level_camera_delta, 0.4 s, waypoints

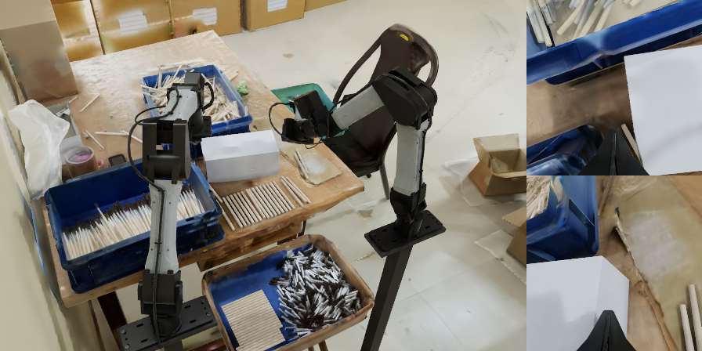R 64 867 1156, -50 61 61, 86 40 30, 0. L -206 848 1103, -7 91 40, 100 4 7, 0. Camera 981, 0 67 74, 100 0 0

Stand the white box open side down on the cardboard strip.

R490491518510506513500 L501516510500504501500
